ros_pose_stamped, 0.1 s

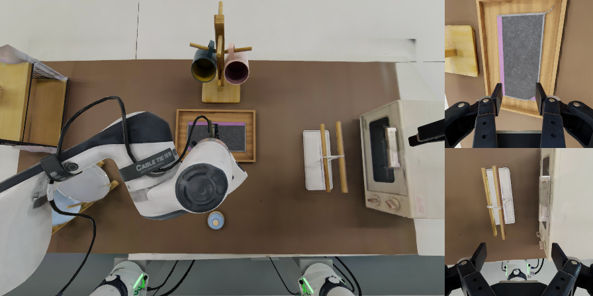R 520 -452 356, -16 -1 -99, -7 -100 3, 87. L 541 27 176, 30 0 -95, -95 0 -30, 45. Camera 467 0 757, 11 1 -99, 0 -100 -1
right_pose: {position: {x: 0.5196, y: -0.4518, z: 0.3562}, orientation: {x: 0.996, y: -0.038, z: -0.081, w: 0.010}}
right_gripper: {position: 0.0874}
left_pose: {position: {x: 0.5411, y: 0.0269, z: 0.1757}, orientation: {x: -0.700, y: 0.698, z: -0.108, w: 0.105}}
left_gripper: {position: 0.0450}

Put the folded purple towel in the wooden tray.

right_gripper: {position: 0.0875}
left_pose: {position: {x: 0.5323, y: 0.0323, z: 0.1770}, orientation: {x: -0.695, y: 0.707, z: -0.092, w: 0.092}}
left_gripper: {position: 0.0445}
